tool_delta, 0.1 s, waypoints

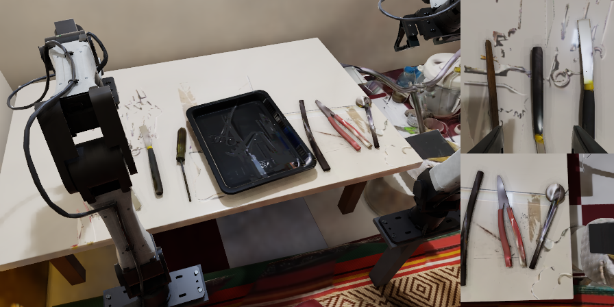R 422 422 712, -13 86 49, 97 0 25, 98. L -314 551 631, -12 91 39, 95 -1 32, 42. Camera 743, -1 75 67, 100 1 0

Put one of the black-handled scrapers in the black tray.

L475501559500499500499
